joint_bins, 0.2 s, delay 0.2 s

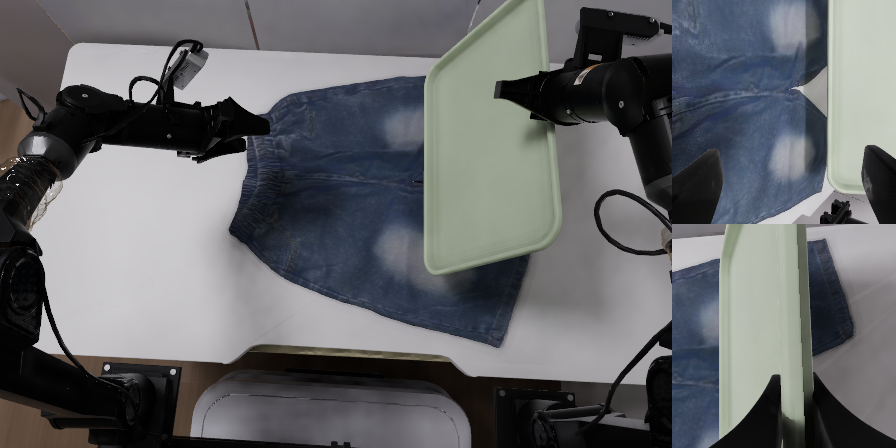R joints 9 94 -89 0 61 11, 415 -242 282, 47 8 -88, -1 -100 -9, 11. L joints 3 105 -66 -65 62 33, 380 149 191, 21 -79 -57, 2 -58 81, 70. Camera 71 2 858, 27 2 -96, 6 -100 0

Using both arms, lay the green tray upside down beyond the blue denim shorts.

127 128 128 103 131 126 0 128 128 127 128 128 127 178
